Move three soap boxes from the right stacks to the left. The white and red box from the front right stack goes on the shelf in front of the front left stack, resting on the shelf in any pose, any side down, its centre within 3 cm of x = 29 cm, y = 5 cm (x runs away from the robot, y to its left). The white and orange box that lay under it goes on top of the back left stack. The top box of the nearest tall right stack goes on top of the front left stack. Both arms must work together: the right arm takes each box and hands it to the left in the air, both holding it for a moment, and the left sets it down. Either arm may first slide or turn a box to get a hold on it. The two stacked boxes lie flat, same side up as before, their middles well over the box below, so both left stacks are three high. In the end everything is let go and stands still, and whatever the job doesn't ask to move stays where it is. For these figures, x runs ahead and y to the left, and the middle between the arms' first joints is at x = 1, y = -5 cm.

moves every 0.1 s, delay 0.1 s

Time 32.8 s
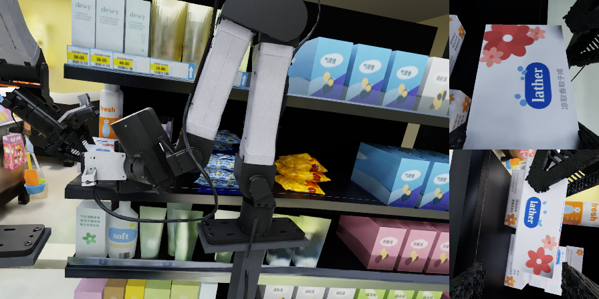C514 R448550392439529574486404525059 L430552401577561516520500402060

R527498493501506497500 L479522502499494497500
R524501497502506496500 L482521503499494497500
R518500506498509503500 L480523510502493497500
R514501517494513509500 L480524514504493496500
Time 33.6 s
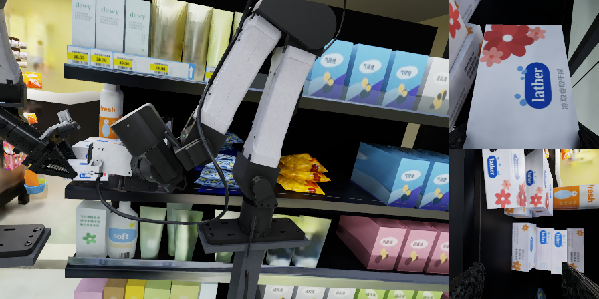C514 R454549392444529578497406534059 L419563404577559523531497405060

R504500522487515521500 L501507504
R501498520486514523494 L501503502502499498517
R499497520486513525494 L502502501501499498517
R496498518487511524489 L489497495500499498511
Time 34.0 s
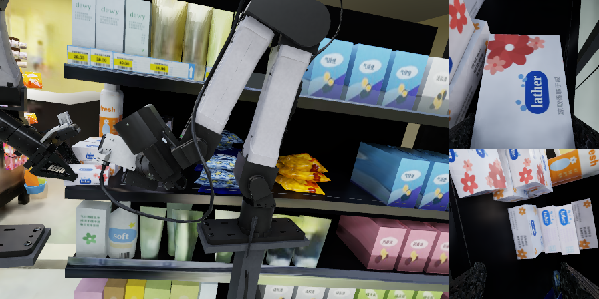C514 R457550399453530583518411542055 L419565405577558525531499405070

R495498516487510523489 L475493490
R494496512489508521489 L470491487
R493495513489508522489 L481493489
R492496516488510524489 L496497488496504499500
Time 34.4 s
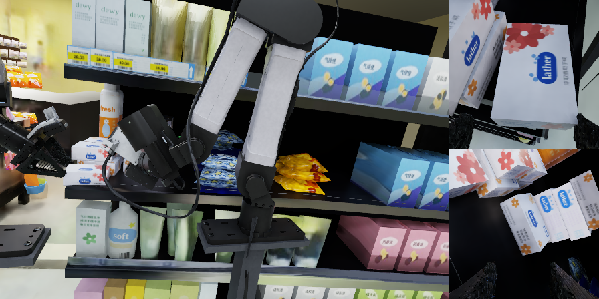C514 R458551405457531585537420548039 L411562405576557530535503406076

R493497520488511525489 L503501489495504499500
R493497520487511527489 L502502491495503499500
R493497520488511528489 L501503493495502500500
R492496520488511528489 L501503494495502500500
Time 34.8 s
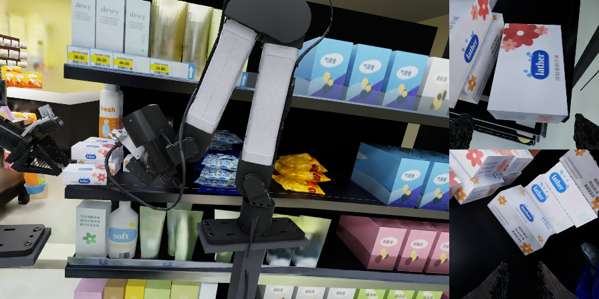C514 R459552411463533587557434549022 L411561404578556529533502406076

R492496521488511528489 L501503495496501500500
R492496521488511528491 L500502495497501501500
R492497521488511528493 L500502497
R492499521488511528495 L500501498
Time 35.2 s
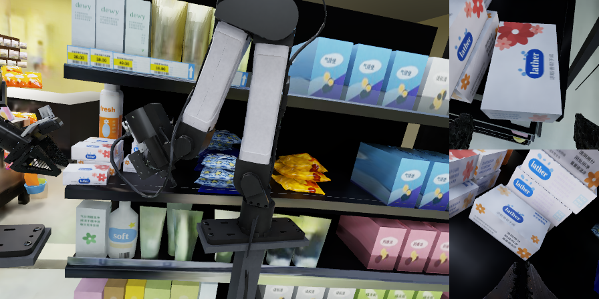C514 R459553418467535588576454546005 L411562403578557526533499405076

R493499520489510527500
R493498518491508525500
R493497515493507522500
R491495510495504517500
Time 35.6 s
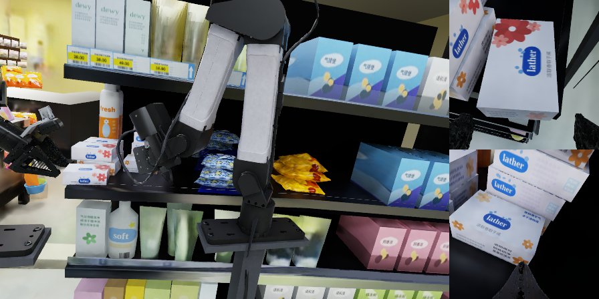C514 R460555424471537588588476540000 L411562402578557525532499405076

R491494509496503515500
R492494509497503514500
R494495510497504513500
R494496511496504513500
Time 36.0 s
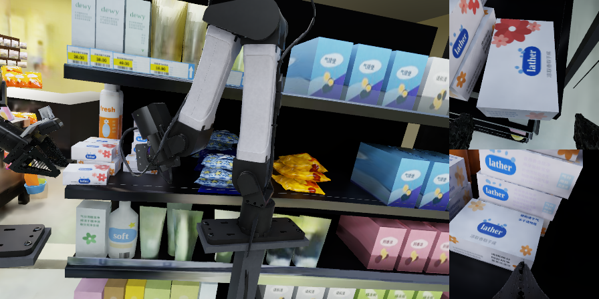C514 R460555427471538588592487536000 L411562402578557525532499405076

R493495511496504513500
R493495509497503511500
R494496505498501508500
R495497503499500505500
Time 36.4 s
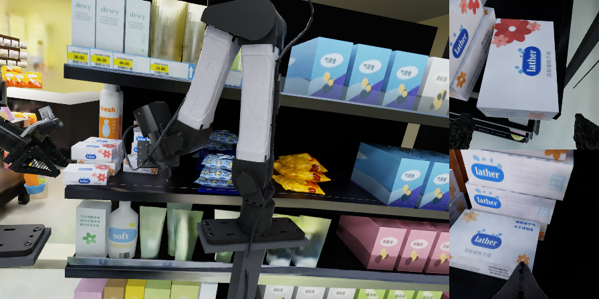C514 R460555429472539588595496532000 L411562402578557525532499405076

R495497503500500504500
R495496503500500504500
R496496503500500504500
R495494503501499504500
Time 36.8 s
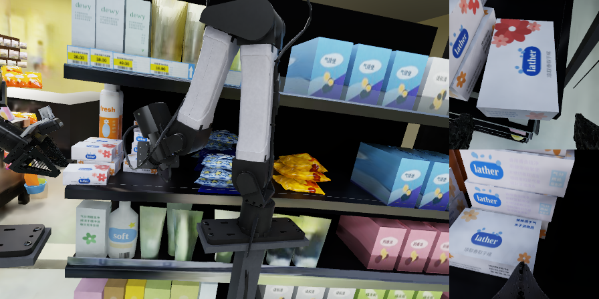C514 R459556429471539587595498532000 L411562402578557525532499405076

R496495502501499503500
R497496501
R498498500
hold
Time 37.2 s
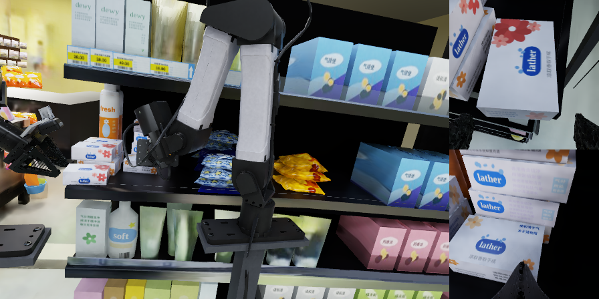C514 R458555430470538587595501532000 L411562402578557525532499405076

hold
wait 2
R492503512 L494489501499497501509
R483506524500500498500 L488477501498494502509
R482507525 L486474501498493503500
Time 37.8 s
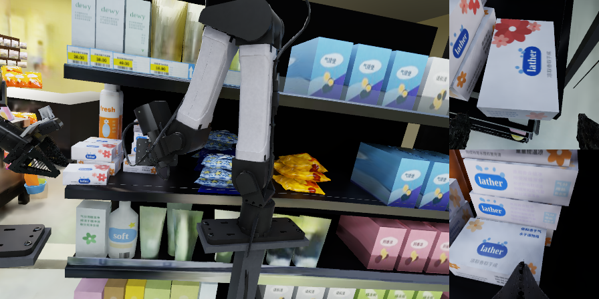C514 R457555432470538588595501532000 L410561402578558526532498405082

R487506523 L485465506498491504500
R493506521 L485462510496490503500
R497506517 L489470508496492502500
R498510508498498497500 L489467508495491502500
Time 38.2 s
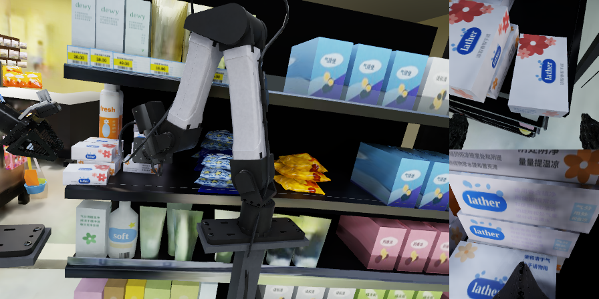C514 R454557441472538588595501530000 L406552406573560532539502408085

R498514499496498497500 L489465506494490502500
R499515496495498497500 L490469505495491502500
R503520495490499495500 L494478502497494502500
R506524493485499493500 L498490497496496500500
